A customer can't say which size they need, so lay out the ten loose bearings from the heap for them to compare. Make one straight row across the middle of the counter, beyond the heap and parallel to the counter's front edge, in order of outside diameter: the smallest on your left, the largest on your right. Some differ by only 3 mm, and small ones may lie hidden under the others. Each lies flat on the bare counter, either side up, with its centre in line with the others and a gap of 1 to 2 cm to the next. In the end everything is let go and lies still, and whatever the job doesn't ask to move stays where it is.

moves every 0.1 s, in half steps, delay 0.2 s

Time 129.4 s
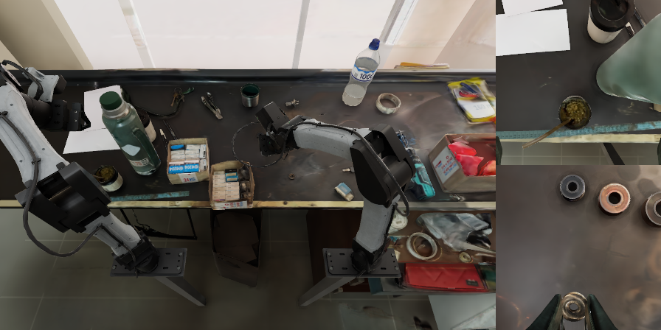C558 R519694386486588545597502526017 L386638364501589546600498502098

R438532511488460494500
R435534521487460491500
R434534527488460492500
R442538533488470494500
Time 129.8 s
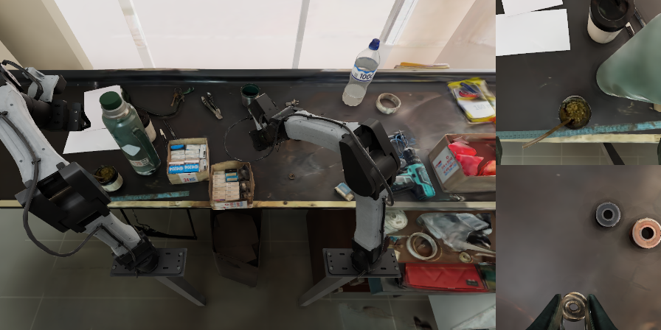C558 R510693391481589542591500542017 L386638364501589546600498502098

R448538543488478494500
R453540548488484496500
R461554545490488497500
R472564537490492497500
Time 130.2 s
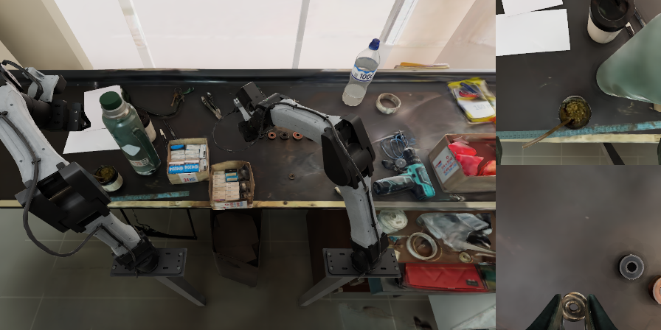C558 R501693400478590538585498553017 L386638364501589546600498502098

R478568529488494496500
R487562511487494495500
R492564503488496496500
R495564497490496497500
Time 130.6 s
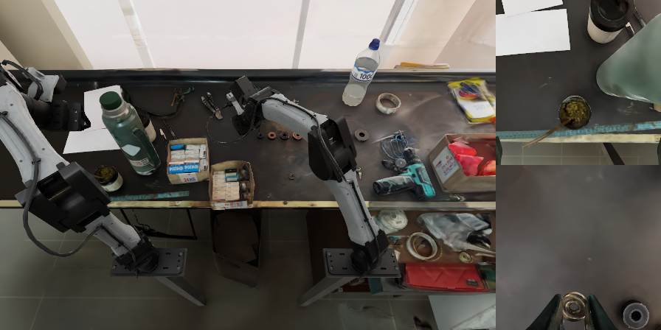C558 R496696408477590538584498555017 L386638364501589546600498502098

R493568496490496497500
R496570495488496496500
R497570494488496496500
R497566494488496496500
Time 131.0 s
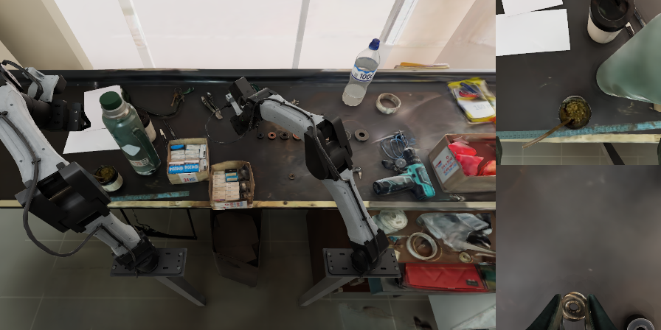C558 R495699410477590538584498555017 L386638364501589546600498502098

R497560494490496497500
R497560494490496497500
R497558494489496499500
R498556490490496497500
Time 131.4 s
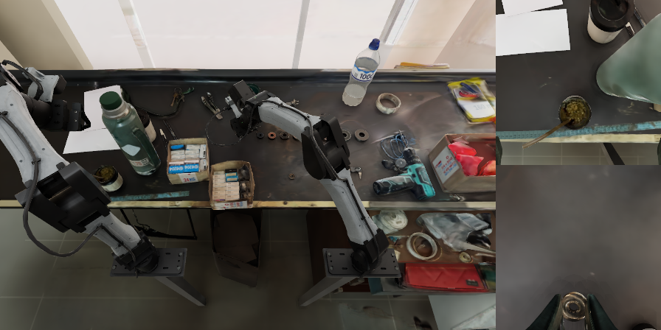C558 R494702410478590537583498555017 L386638364501589546600498502098

R498554490490496497500
R499550488488496496500
R502552488488496496500
R500552487488496496500
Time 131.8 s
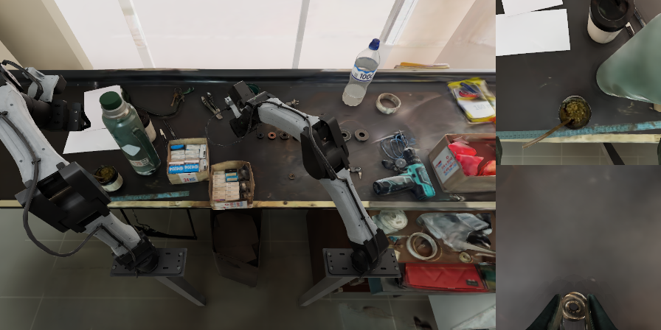C558 R494703411477590538583498555017 L386638364501589546600498502098

R503552486488496496500
R502544488490496497500
R503528490492498498500
R501514494
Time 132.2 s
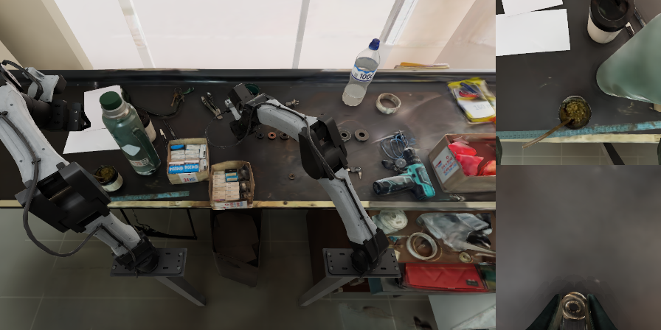C558 R494707410478591535583499556017 L386638364501589546600498502098

R502506496
R502504496
hold
hold
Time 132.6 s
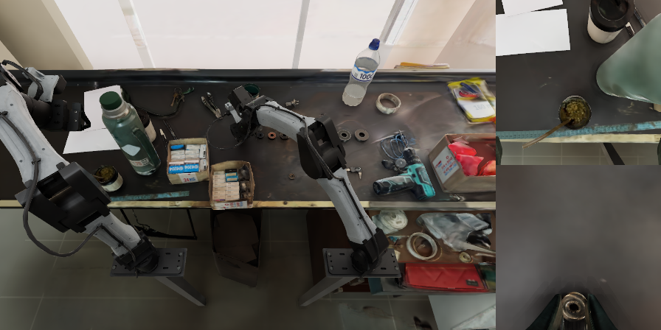C558 R494709410478592533582500557017 L386638364501589546600498502098

hold
R500500500500500500514
R500498500500500500513
R500500500500500500508
hold
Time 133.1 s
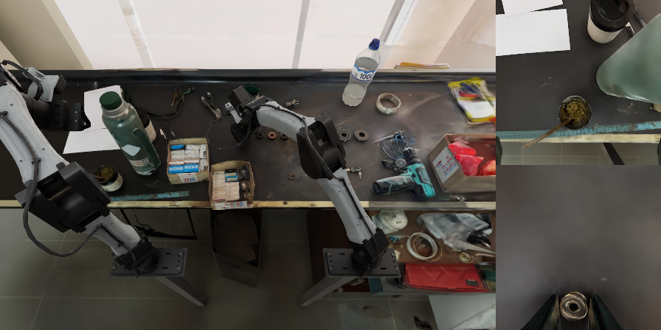C558 R494709409478592532582500557025 L386638364501589546600498502098

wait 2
R498482504504500502500
R497466505507500504500
R494438508510500507500
R493412510515500510500
R510386494513500509500
R528362476512498508500
R546376459508498506500
R553406449506496505500
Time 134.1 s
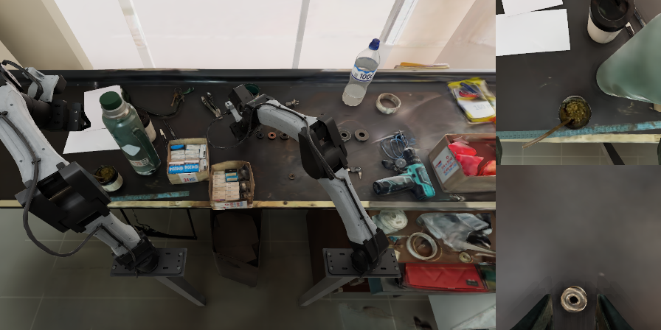C558 R495705408477592533582500557029 L386638364501589546600498502098

R558442440504496502500
R559464438500494500500
R560466436500494500500
R557460442504494502500
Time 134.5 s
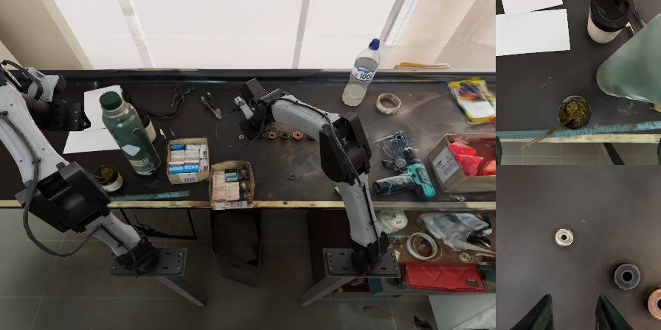C558 R504695400477592532582500557029 L386638364501589546600498502098

R557458442504494502505
R556458439504494502505
R556464439504494502500
R556468439504494502500
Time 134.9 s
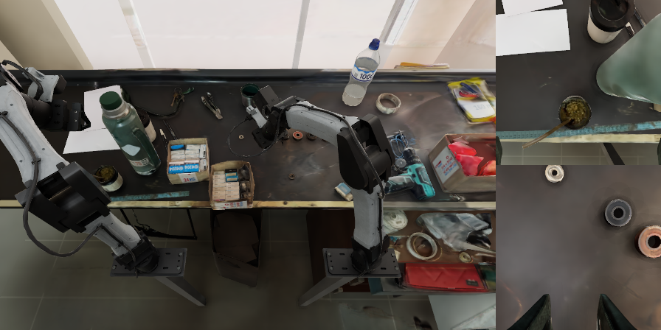C558 R515694389479594529581500559033 L386638364501589546600498502098

R558470440502492501500
R558472440502492501500
R556474439502492501500
R554478440502494501500
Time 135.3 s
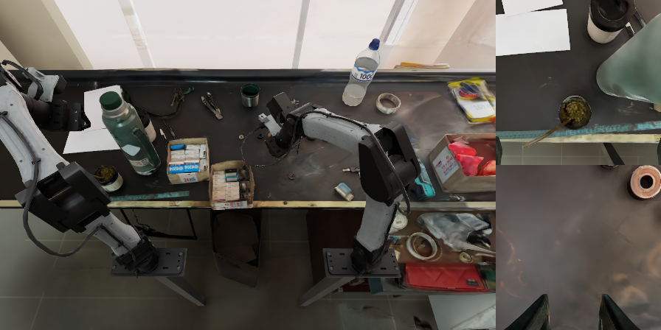C558 R525692380480594526580500560034 L386638364501589546600498502098

R545480447
R530482464
R525484468502496501500
R525488470
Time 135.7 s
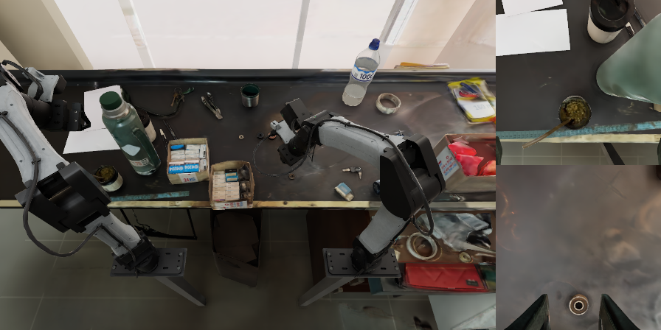C558 R533691372480595525579500562034 L386638364501589546600498502098

R525488468
R521486473
R519486476502496501500
R515488481
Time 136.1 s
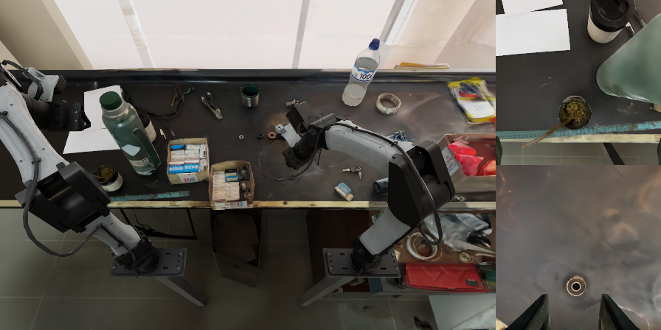C558 R536690368481595524578500562034 L386638364501589546600498502098

R512488481
R513488480
R516488477
R515488479
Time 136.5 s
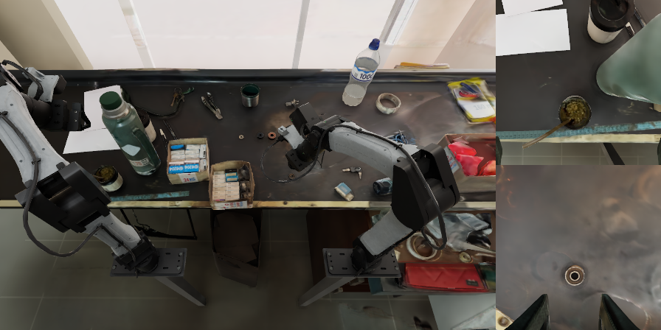C558 R538690366481595523578500563034 L386638364501589546600498502098

R511488483
R506490488
R504490488
R504490488
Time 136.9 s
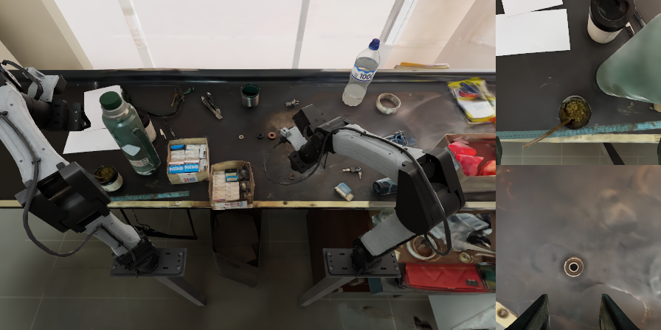C558 R540690365481595524578500563034 L386638364501589546600498502098

R504490488
R502492492
R500496496
hold
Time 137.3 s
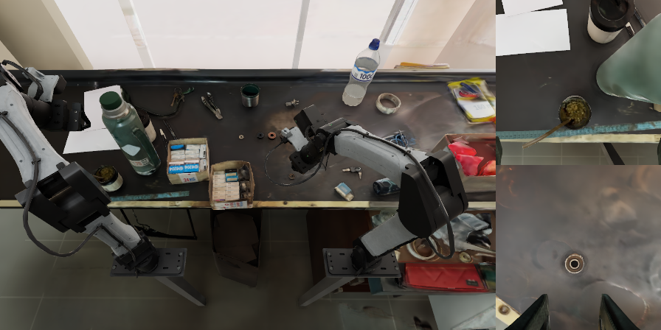C558 R540689364480595524578500563034 L386638364501589546600498502098

hold
hold
R498516499500500500505
R496532498500500500505
R494554503500500500505
